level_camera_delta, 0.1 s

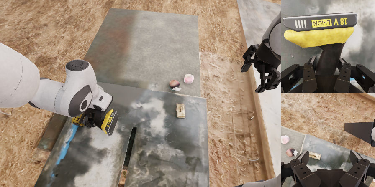R 372 463 405, 1 100 2, 18 2 -98, 85. L -200 724 397, -2 100 -4, -37 -5 -93, 42. Camera 782, 0 80 60, 100 0 0

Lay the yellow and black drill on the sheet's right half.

L501474505505502498460
